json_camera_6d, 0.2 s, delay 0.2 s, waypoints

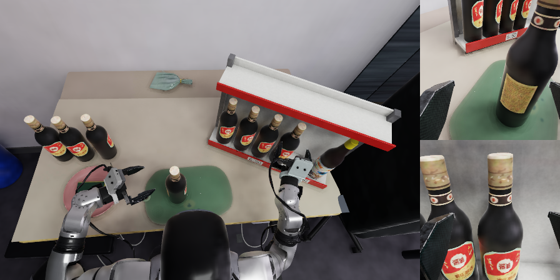R 267 28 728, 28 -85 44, 96 29 -5, 81. L -195 120 698, 84 -29 46, 51 72 -47, 81. Camera 855, 8 -49 -87
{"right": {"position": [0.267, 0.028, 0.728], "rotation": [0.087, -0.436, -0.896, 0.956, 0.288, -0.048], "gripper": 0.081}, "left": {"position": [-0.195, 0.120, 0.698], "rotation": [0.197, -0.628, -0.753, 0.513, 0.721, -0.466], "gripper": 0.081}}

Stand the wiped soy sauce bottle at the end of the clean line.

{"right": {"position": [0.269, 0.030, 0.730], "rotation": [0.076, -0.452, -0.889, 0.952, 0.299, -0.071], "gripper": 0.082}, "left": {"position": [-0.163, 0.128, 0.662], "rotation": [-0.060, -0.451, -0.891, 0.377, 0.816, -0.439], "gripper": 0.082}}
